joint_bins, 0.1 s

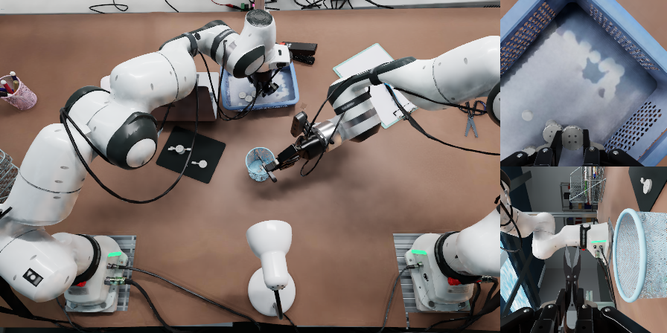R joints 4 37 32 -129 85 108 -71, 247 -15 156, -49 87 0, 0 0 -100, 17. L joints -36 59 -9 -61 8 122 -4, 579 2 46, 1 -3 -100, -65 -76 2, 27. Camera -46 29 1028, 32 2 -95, -1 -100 -2

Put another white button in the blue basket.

128 128 128 128 128 128 128 48 128 128 129 128 127 128 128 1
